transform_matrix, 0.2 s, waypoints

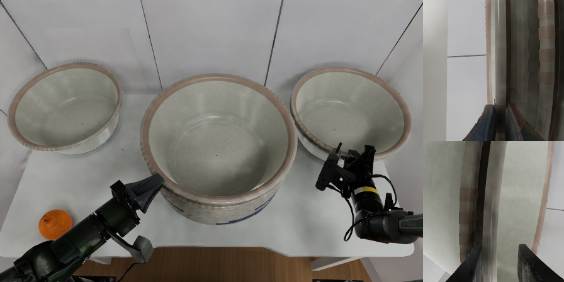R 343 -367 154, 90 -20 -40, 39 -8 92, 21. L 199 118 299, 74 -67 -11, -8 8 -99, 8. Camera -5 -2 804, 51 2 -86, 2 -100 -1
right matrix: 0.214 0.389 0.896 0.343 0.977 -0.081 -0.199 -0.367 -0.005 0.917 -0.398 0.154; gripper: 0.021
left matrix: -0.673 -0.080 0.735 0.199 -0.740 0.076 -0.669 0.118 -0.003 -0.994 -0.111 0.299; gripper: 0.008

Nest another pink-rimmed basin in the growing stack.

right gripper: 0.020
left matrix: -0.672 -0.093 0.734 0.198 -0.740 0.088 -0.667 0.118 -0.003 -0.992 -0.128 0.296; gripper: 0.000
